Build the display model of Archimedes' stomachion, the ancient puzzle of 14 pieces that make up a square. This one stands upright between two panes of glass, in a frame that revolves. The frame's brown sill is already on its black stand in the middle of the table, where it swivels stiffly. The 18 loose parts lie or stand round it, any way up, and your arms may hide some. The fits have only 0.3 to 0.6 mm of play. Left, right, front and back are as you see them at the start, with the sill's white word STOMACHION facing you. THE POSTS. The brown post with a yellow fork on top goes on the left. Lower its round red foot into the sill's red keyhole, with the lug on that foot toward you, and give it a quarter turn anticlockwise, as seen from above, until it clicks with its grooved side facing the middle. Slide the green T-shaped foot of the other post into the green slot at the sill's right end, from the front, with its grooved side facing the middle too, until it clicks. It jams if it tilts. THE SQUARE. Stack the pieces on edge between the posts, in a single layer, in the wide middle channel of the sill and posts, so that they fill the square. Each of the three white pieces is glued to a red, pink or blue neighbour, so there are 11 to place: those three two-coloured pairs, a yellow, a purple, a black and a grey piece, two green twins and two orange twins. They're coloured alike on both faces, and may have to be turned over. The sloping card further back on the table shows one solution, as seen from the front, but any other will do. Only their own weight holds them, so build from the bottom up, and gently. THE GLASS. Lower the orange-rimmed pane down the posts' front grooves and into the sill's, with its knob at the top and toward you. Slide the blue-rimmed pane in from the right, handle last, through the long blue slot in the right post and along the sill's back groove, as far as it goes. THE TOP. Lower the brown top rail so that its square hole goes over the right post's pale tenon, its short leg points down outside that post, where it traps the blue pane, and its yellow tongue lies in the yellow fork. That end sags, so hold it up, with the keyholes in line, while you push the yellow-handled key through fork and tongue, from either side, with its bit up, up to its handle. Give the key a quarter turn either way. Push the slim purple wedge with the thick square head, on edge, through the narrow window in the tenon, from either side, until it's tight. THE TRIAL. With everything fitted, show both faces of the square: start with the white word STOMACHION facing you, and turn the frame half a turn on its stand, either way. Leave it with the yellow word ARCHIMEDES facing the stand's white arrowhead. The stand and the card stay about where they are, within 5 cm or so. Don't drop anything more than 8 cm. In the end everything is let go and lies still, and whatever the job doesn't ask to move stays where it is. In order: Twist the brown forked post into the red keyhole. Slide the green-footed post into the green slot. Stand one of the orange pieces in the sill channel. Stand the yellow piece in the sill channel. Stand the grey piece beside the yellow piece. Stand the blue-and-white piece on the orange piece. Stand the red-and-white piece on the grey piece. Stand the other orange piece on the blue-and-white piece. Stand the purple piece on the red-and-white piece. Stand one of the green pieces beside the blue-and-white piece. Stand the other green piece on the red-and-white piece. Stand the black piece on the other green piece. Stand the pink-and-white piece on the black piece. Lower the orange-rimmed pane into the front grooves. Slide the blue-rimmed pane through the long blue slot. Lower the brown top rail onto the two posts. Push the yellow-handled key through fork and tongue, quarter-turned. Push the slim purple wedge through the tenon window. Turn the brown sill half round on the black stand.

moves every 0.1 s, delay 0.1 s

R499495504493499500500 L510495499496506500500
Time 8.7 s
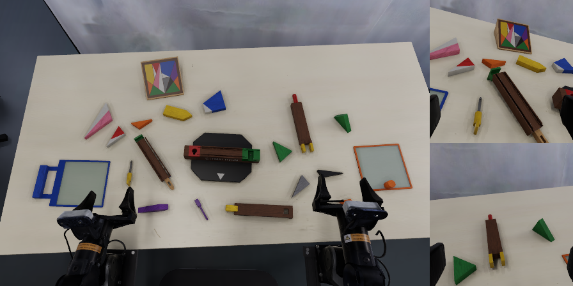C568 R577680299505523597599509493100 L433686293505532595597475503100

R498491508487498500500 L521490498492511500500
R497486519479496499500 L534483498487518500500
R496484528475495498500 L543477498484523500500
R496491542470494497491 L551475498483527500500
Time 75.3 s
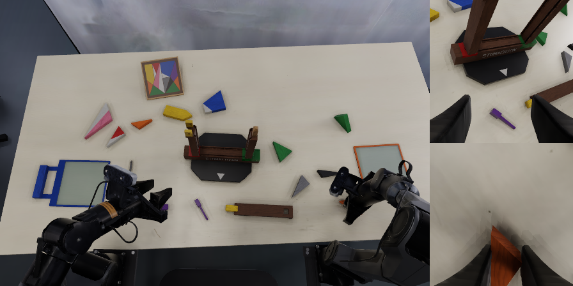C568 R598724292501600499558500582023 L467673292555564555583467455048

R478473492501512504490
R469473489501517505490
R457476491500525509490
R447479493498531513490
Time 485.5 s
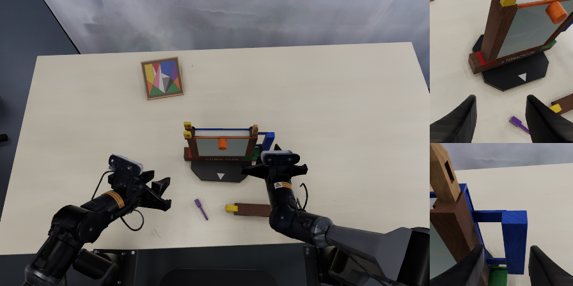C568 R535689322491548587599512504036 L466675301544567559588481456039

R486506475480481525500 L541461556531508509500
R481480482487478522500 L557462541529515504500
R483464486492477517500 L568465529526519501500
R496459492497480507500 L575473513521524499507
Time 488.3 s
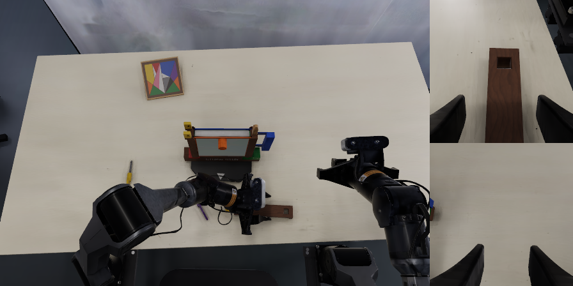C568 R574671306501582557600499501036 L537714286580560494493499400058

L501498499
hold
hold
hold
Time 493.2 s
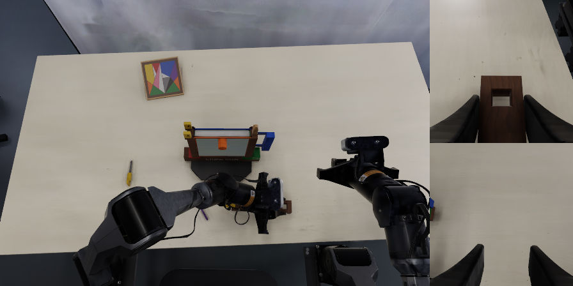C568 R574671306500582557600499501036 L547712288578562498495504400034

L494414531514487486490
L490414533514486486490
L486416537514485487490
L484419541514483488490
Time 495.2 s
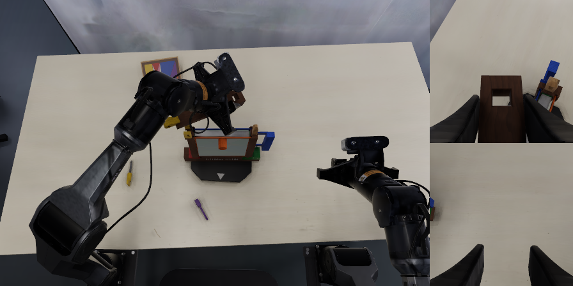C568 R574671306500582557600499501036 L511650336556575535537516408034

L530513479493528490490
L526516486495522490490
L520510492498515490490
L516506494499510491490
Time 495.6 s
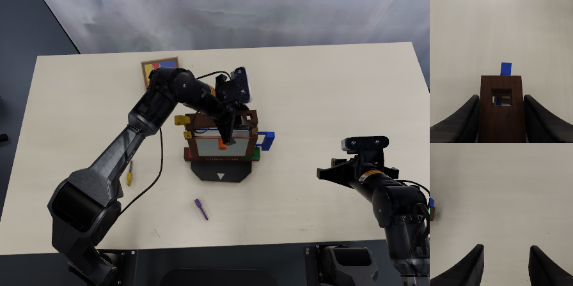C568 R574671306500582557600499501036 L518660329567574506508502400034

L513507496499507493490
L514512495499505496490
L513510495499504497490
L514507495499502497490
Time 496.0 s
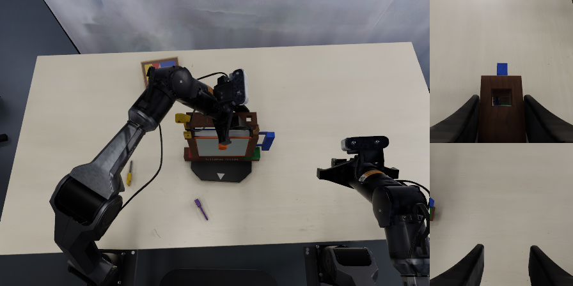C568 R574671306500582557600499501036 L518662330570572501501501400034

L515504494499502496490
L515500494500501496490
L515491494502501495490
L516487494503501494490
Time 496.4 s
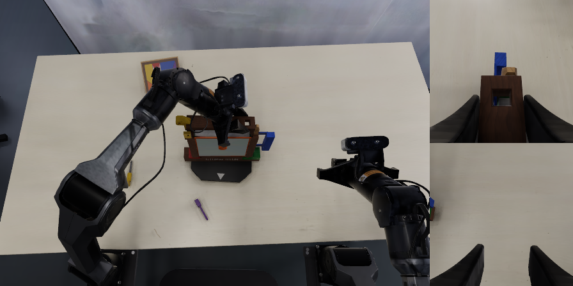C568 R574671306500582557600499501036 L518668330568574498500497400034

L516487494503501494490
L515487495502500494490
L504493499501500495490
L492499504500499495490
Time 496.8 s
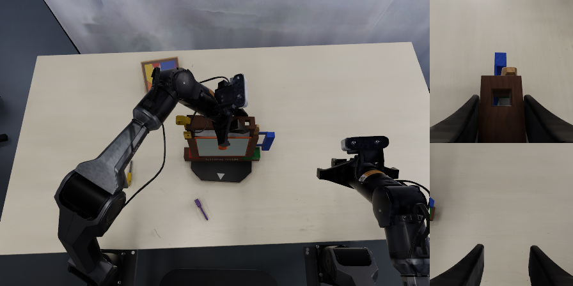C568 R574671306500582557600499501036 L518668330568574498499498400034

L493493502501500493490
L496483502503500491490
L498476501504500490490
L497473502504500489490
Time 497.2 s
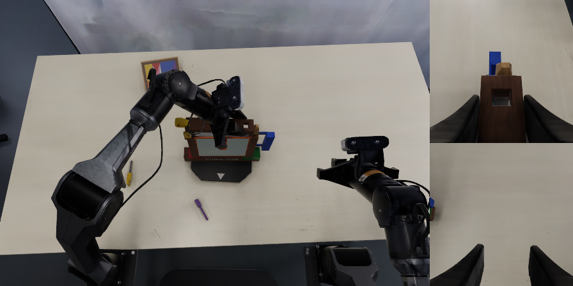C568 R574671306500582557600499501036 L517669329571570495497495400034

L499470502504499488490
L500468501504498488490
L501468500504498489490
L502467501505498489490
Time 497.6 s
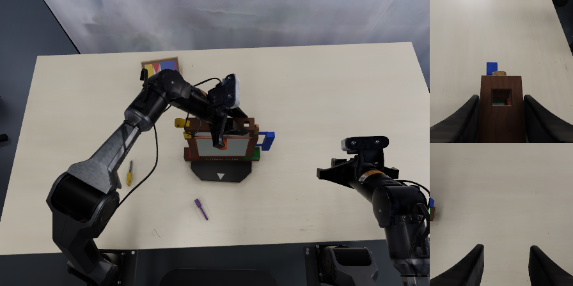C568 R574671306500582557600499501036 L517665328577564494496494400034

L506470502505498491490
L511473501505498493490
L515475500505498494490
L519475501505498495490
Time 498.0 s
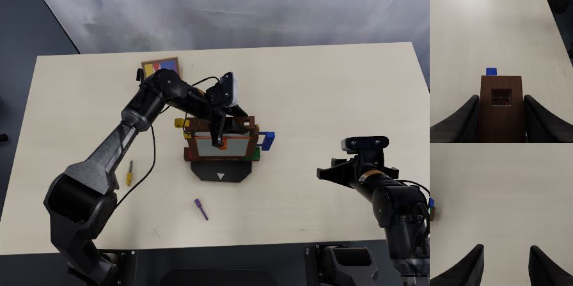C568 R574671306500582557600499501036 L517663328579562494497494400034

L518475501506498494490
L520477500506499495490
L522479500505499495490
L523479500505499495490
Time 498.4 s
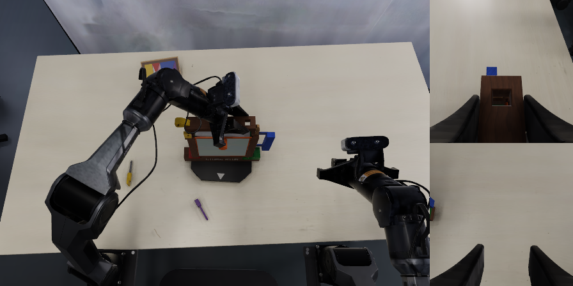C568 R574671306500582557600499501036 L518663328577564494497495400034

L521482500505499496490
L518485500505499497490
L517488500505499498490
L517488500504499497490
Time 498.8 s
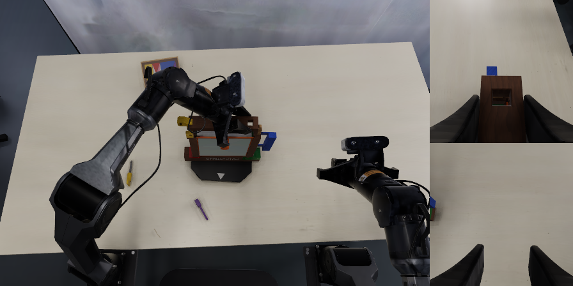C568 R574671306500582557600499501036 L519663328575566494497496400034

L517488500504499496490
L516488500503499495490
L516488500503499495490
L516488500503499495490
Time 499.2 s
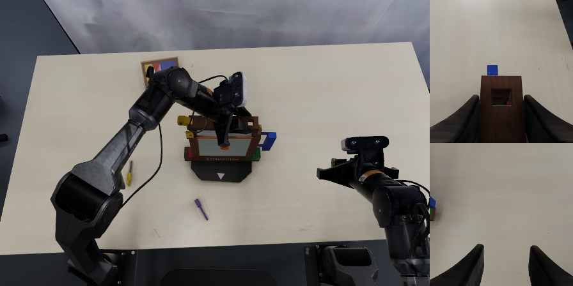C568 R574671306500582557600499501036 L519663328573568495497496400034

L516488500504499495490
L516487500504499494490
L516487500504499494490
L516487500504500494490
L514487500504499494490
L511487500504498494490
L509487501503497494490
L507487501503497494490
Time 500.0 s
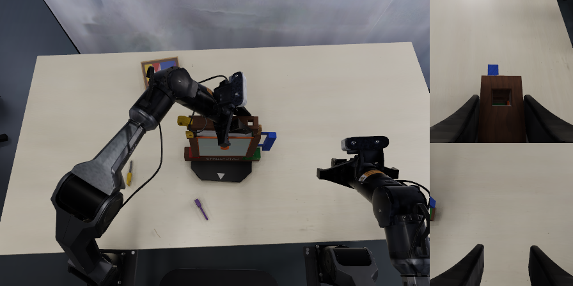C568 R574671306500582557600499501036 L519664328573568495498496400034

L506486501504497494490
L505485500504497493490
L505485500504497493490
L503484500504496494490
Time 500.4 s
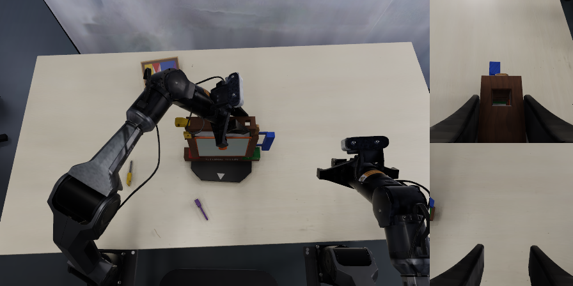C568 R574671306500582557600499501036 L518665328573568497500495400034

L500483500504496494490
L498483501504496494490
L494482501504496495490
L491481502504496495490
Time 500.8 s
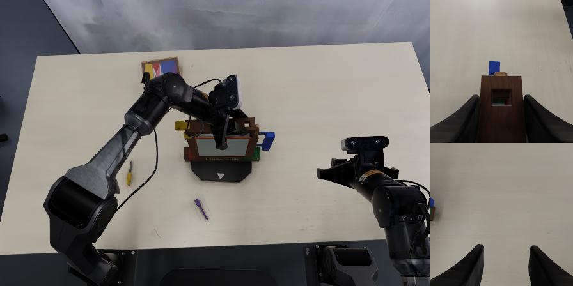C568 R574671306500582557600499501036 L517665327575566498502495400034

L493481503505496495490
L491482505505496495490
L491482506505495496490
L490483506505495496490
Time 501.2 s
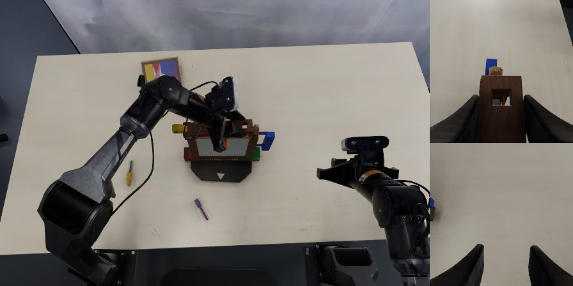C568 R574671306500582557600499501036 L516665326575566499504494400034

L489482506505495496490
L489483505505495496490
L491483505505496496490
L494483505505496496490
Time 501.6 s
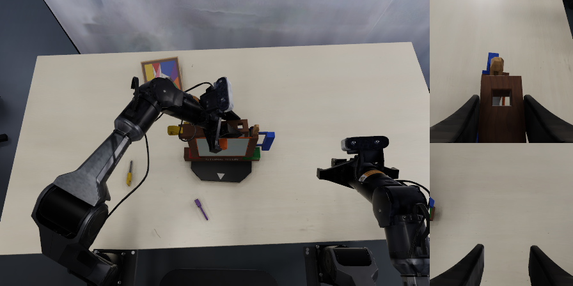C568 R574671306500582557600499501036 L513665326575566501506494400034

L496482506505497496490
L497482506505497496490
L497482506505497496490
L498482505506497496490
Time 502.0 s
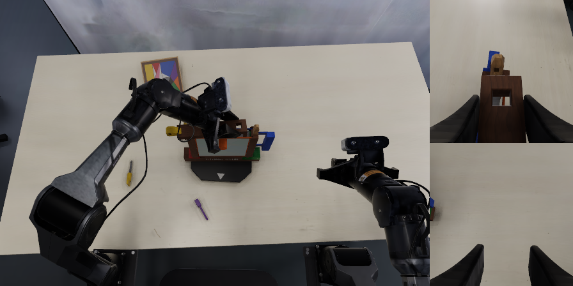C568 R574671306500582557600499501036 L512665326576565502507494400034

L498485504505498497490
L499491503503499498490
L499497502
hold
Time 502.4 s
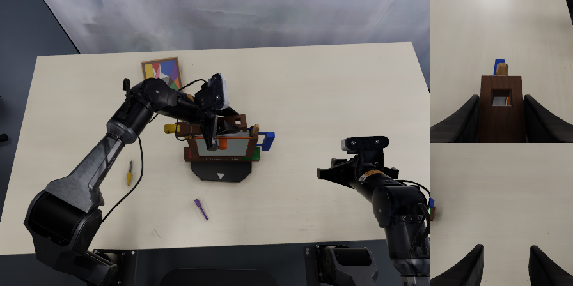C568 R574671306500582557600499501036 L512661328577563506509498400034

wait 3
L503496499
L506491499
L509486499500499499490
L511485499500498499490
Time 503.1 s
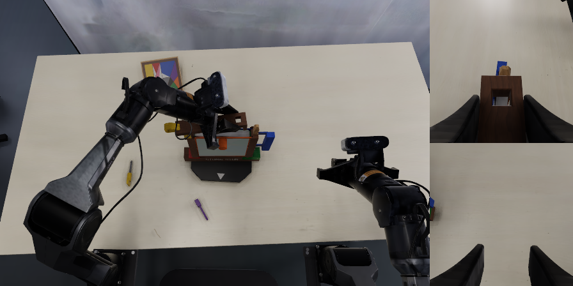C568 R574671306500582557600499501036 L512659328578562507510499401034

L514489498
L517492498
L519496499
L520501500500501502490
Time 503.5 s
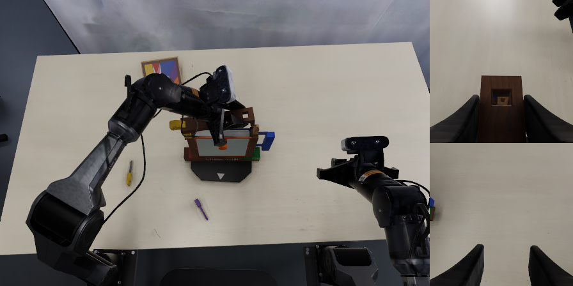C568 R574671306500582557600499501036 L516654328579560509511500401034

L520505500
L521506500500502502490
L517511501500503502490
L513516501499504503490
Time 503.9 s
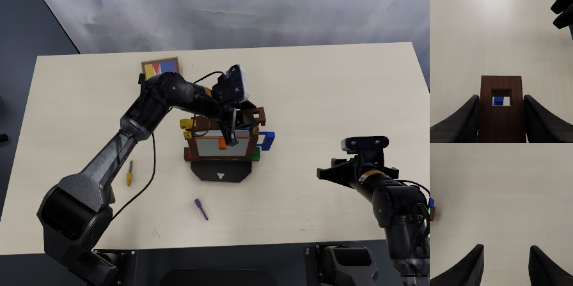C568 R574671306500582557600499501036 L523653328579561507509500400034

L507519501499505503490
L503518501500504504490
L500516499500505503490
L500512498500504503490
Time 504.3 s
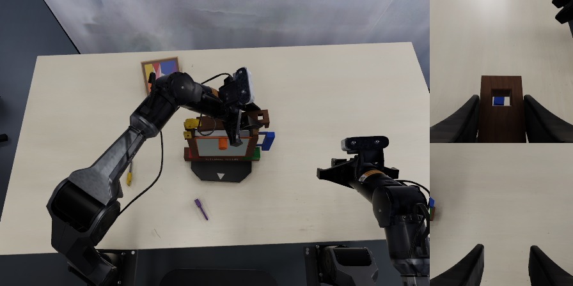C568 R574671306500582557600499501036 L525658329578562505506500400034

L499514498499504504490
L498515497498504504490
L498517497498505504490
L497515498499504504490
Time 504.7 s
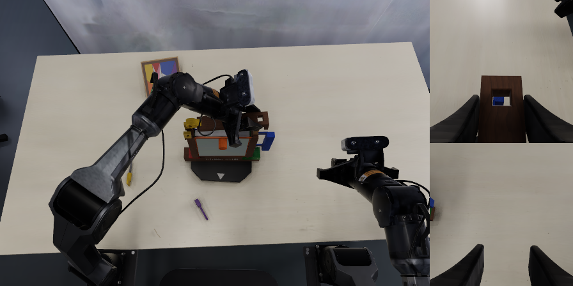C568 R574671306500582557600499501036 L525660328578563503504500400034

L498512499499503504490
L498510499498502503490
L498509498498502503490
L498508499499502503490
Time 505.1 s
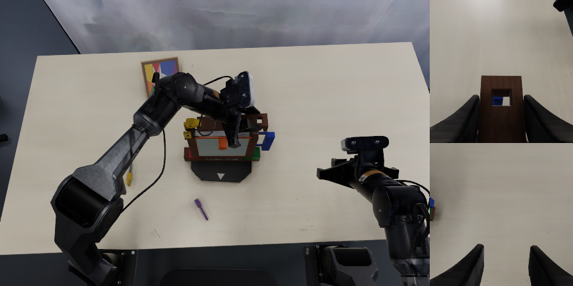C568 R574671306500582557600499501036 L525661328577564501502500400034

L498507499499502503490
L498506499499502502490
L498505499
L499503500
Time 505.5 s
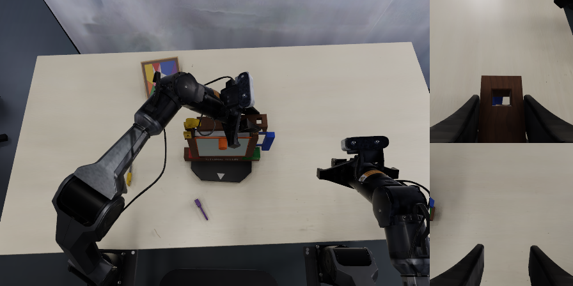C568 R574671306500582557600499501036 L524662328576565501501499400034

hold
hold
hold
hold
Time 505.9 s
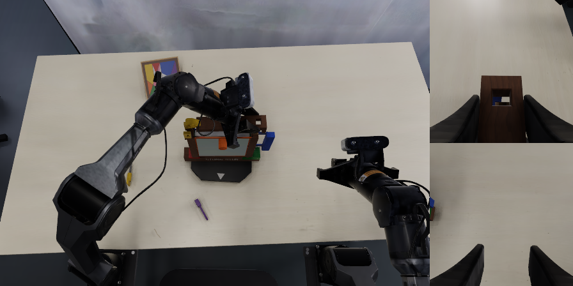C568 R574671306500582557600499501036 L524663328576565500500499400034

hold
L500503500500501502490
L499507499499502503490
L499507499499502503490
L500509499
L500509500
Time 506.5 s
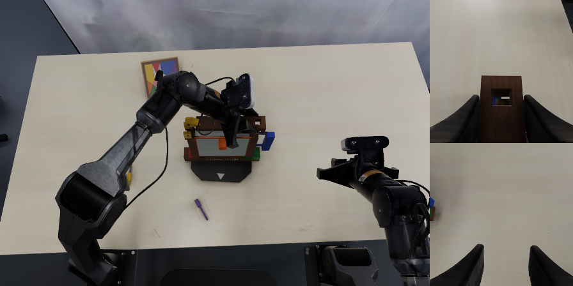C568 R574671306500582557600499501036 L524665328574567498499499400034

L500507500
L500509499
L500511499
L500510500
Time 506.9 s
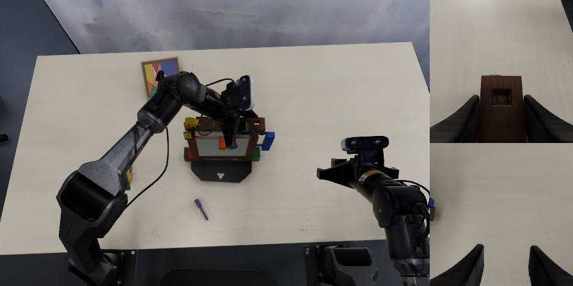C568 R574671306500582557600499501036 L523666328574568497497499400034

L501507501
L502504501
L502504501
L502504501
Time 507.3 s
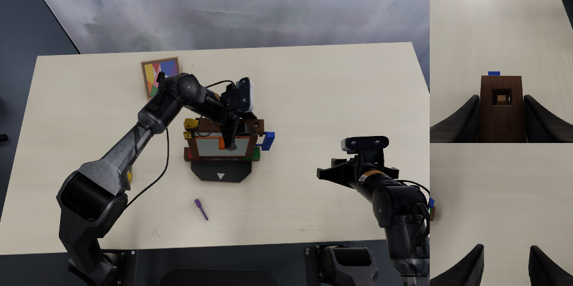C568 R574671306500582557600499501036 L523667328573568497496499400034

L502504501
L501502500
L501501500
hold
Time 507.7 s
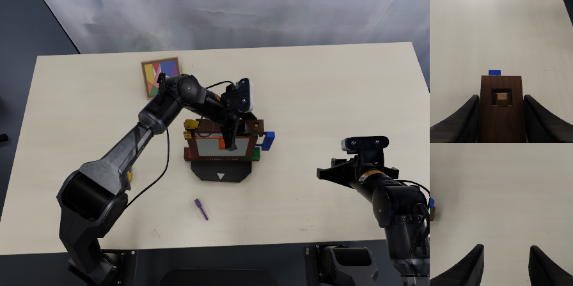C568 R574671306500582557600499501036 L523669328573568497498498400034

hold
hold
L499503501501499499490
L498507502
L498509502
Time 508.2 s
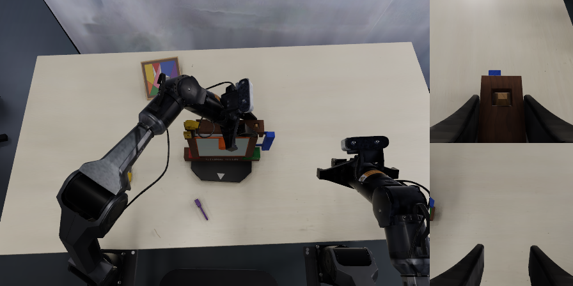C568 R574671306500582557600499501036 L523669328574567497498498400034

L498510501
L497509501
L497510501
L497511501
